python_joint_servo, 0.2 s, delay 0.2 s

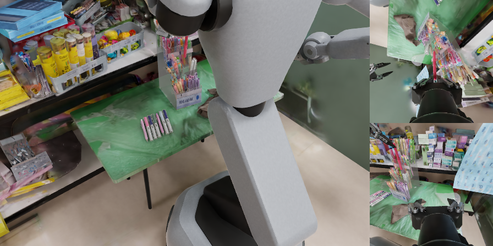R joints -118 51 44 115 30 -5 -12, 313 -328 208, 81 22 -55, 28 -96 4, 90. L joints -56 -77 119 -115 64 15 18, 461 -82 343, 46 -56 -69, 82 57 7, 11. Camera -542 531 968, 61 -37 -70, -52 -86 0
right.servo_j([-2.060, 0.895, 0.772, 2.016, 0.528, -0.080, -0.211])
right.gripper.move(0.090)
left.servo_j([-0.975, -1.338, 2.082, -2.004, 1.125, 0.264, 0.316])
left.gripper.move(0.011)

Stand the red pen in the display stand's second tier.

left.servo_j([-0.799, -1.367, 2.065, -1.926, 1.236, 0.271, 0.429])
left.gripper.move(0.000)
